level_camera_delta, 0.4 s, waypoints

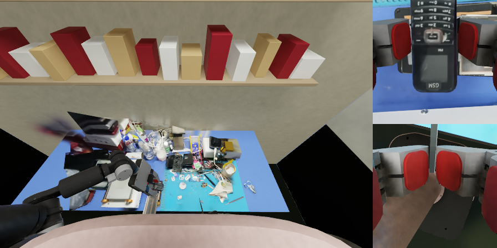R 99 894 74, -23 96 18, 96 19 23, 7. L -203 915 248, 24 97 -3, -9 -1 -100, 44. Base. Camera 943, 0 75 66, 100 0 0

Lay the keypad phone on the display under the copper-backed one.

R500500501500500500499 L500510499500500500499 B500500500
